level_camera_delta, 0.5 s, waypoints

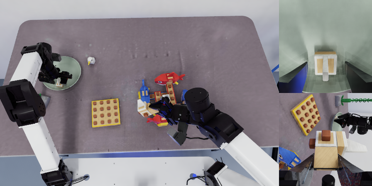R 57 635 223, -77 54 34, -50 -84 22, 31. L -386 842 424, 1 100 -2, 99 -1 -12, 55. Camera 866, 1 91 41, 100 -1 0

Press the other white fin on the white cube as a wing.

R500500501500500500469 L500504501502500501445
